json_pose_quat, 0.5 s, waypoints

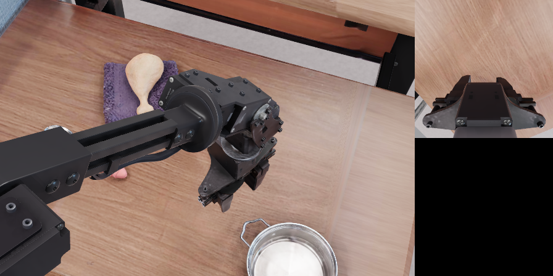R 299 -118 75, 1 1 -100, 87 -49 1, 35. Camera 29 -187 620, 50 19 -85, 36 -93 0
{"arm": {"position": [0.299, -0.118, 0.075], "rotation": [0.001, 0.864, 0.503, 0.006], "gripper": 0.035}}

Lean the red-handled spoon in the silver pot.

{"arm": {"position": [0.307, 0.066, 0.060], "rotation": [-0.004, 0.770, 0.638, 0.003], "gripper": 0.038}}
